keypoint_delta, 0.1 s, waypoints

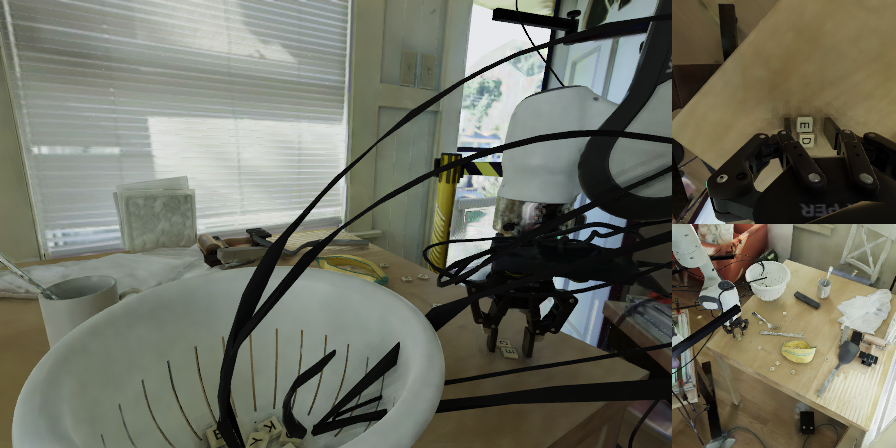R 258 276 421, 0 100 0, -97 0 24, 44. Camera 291, 0 23 97, 100 -2 0

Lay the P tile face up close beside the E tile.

R500499500500500499500500499
